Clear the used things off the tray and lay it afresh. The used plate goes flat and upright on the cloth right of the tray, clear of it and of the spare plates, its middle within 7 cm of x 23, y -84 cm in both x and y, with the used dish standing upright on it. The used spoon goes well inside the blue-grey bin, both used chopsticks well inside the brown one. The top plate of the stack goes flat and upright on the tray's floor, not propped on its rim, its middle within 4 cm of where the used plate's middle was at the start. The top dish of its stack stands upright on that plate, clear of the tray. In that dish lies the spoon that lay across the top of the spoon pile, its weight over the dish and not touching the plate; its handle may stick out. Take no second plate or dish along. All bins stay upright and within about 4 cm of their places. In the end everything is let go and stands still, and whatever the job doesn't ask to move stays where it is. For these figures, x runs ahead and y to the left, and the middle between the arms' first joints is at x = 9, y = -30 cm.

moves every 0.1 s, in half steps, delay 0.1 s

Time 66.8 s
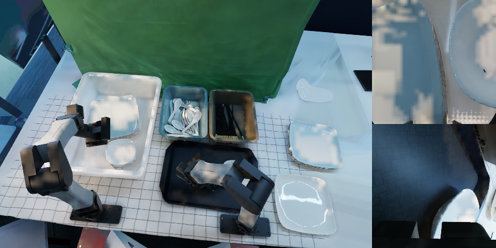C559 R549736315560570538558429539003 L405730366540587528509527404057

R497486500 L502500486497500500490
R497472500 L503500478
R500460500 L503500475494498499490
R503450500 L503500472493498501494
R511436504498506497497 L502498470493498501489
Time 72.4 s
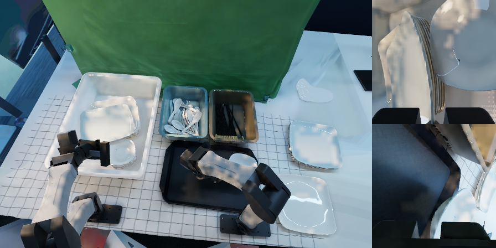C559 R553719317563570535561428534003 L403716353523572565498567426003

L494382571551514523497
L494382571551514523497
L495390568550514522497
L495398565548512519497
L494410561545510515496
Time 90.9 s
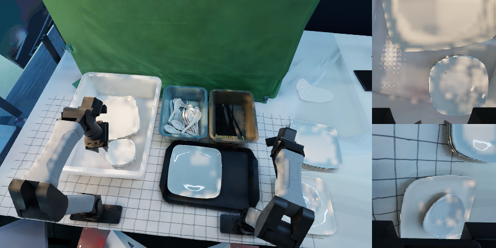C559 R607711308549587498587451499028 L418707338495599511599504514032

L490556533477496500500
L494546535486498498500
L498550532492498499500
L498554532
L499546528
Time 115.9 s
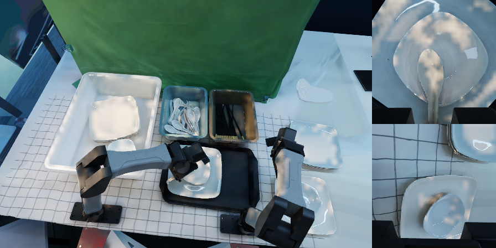C559 R607711308549587498587451499028 L495728318517598513552503414011

L519508498500496490500
L516504498498498491515
L512502496497498492515
L512502496498498494510
L509504495498498494500
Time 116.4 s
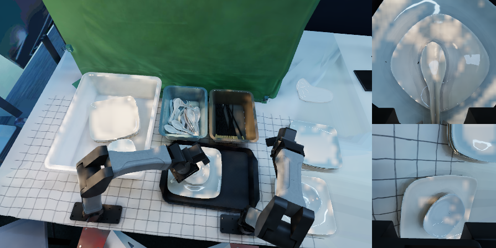C559 R607711308549587498587451499028 L496729319519597514552502415027

L509502495
L506500495
L506498495
L505498496
L499478496
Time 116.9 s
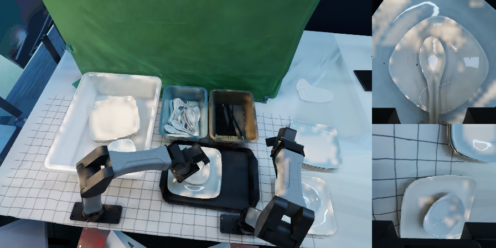C559 R607711308549587498587451499028 L497730318521597514553501415026

L495460494
L487434490
L480408488
L471374482
L463350478
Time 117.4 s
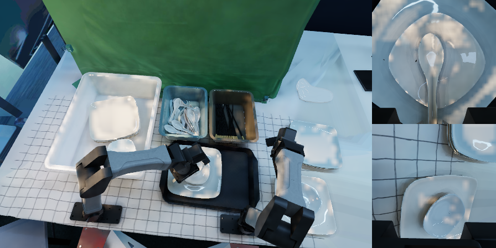C559 R607711308549587498587451499028 L496725317519597513553500415026

L459358476
L456380476
L457424481
L463454486498500507500
L470468491499500506500
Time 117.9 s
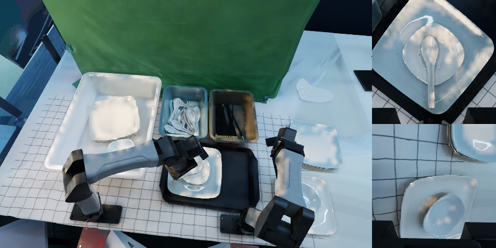C559 R607711308549587498587451499028 L494708315523596514553500415026

L479468493
L483466495
L483466495
L488468497
L494472499
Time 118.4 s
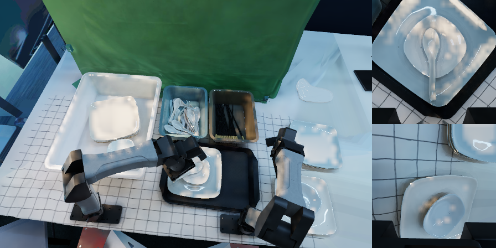C559 R607711308549587498587451499028 L491707314520597513553500415026

L497484500
hold
L498506501
L498506501
L500506503
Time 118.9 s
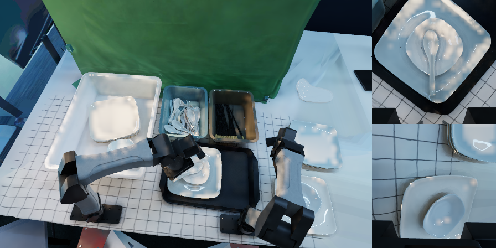C559 R607711308549587498587451499028 L491703313522597513553500415026

L500506503
L501506502
L501506502
L501506502
L501506502
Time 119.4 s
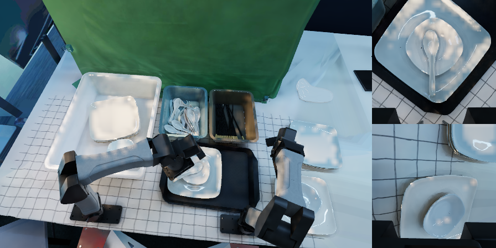C559 R607711308549587498587451499028 L490703313522597513553500415026

L501506502
L501506502
L501506502
L501506502
L501506502
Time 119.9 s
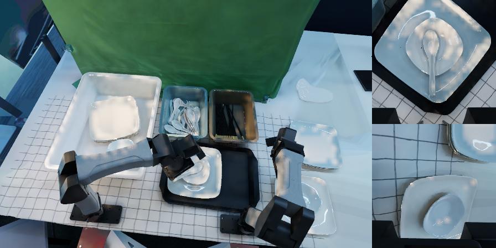C559 R607711308549587498587451499028 L490703313522597513553500415026

L501506502
L501506502
L501506502
L500506500
L500504500
L500504500
done
